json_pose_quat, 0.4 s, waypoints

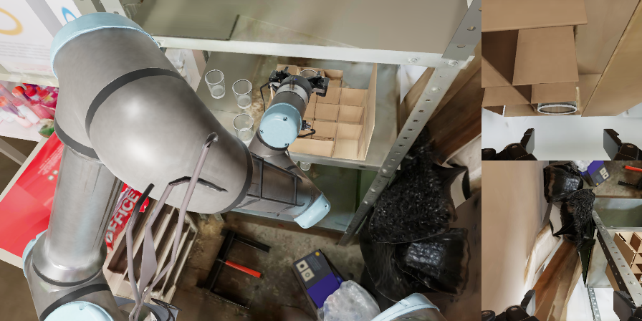R 376 -370 425, 50 0 -87, 0 100 0, 87. L 692 29 111, 90 -6 -44, 8 100 1, 80. Camera 72 -1 751, 46 19 -87, 20 -97 -11
{"right": {"position": [0.376, -0.370, 0.425], "rotation": [0.258, 0.001, 0.966, 0.000], "gripper": 0.087}, "left": {"position": [0.692, 0.029, 0.111], "rotation": [0.530, 0.037, 0.847, -0.015], "gripper": 0.080}}

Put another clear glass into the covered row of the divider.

{"left": {"position": [0.567, 0.142, 0.109], "rotation": [0.468, 0.231, 0.845, -0.117]}}
